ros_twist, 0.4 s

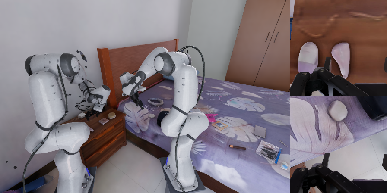R 498 -131 166, 4 -38 -92, -92 -38 12, 89. L 486 290 105, 16 47 -87, 72 -66 -22, 89. Camera -535 -9 794, 88 -14 -45, -16 -99 0

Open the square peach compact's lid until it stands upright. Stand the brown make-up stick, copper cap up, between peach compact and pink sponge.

right_twist: {linear: {x: -0.035, y: -0.272, z: -0.001}, angular: {x: -0.18, y: -0.09, z: -0.23}}
right_gripper: {position: 0.046}
left_twist: {linear: {x: 0.085, y: -0.117, z: -0.074}, angular: {x: 0.39, y: -0.78, z: -0.19}}
left_gripper: {position: 0.089}
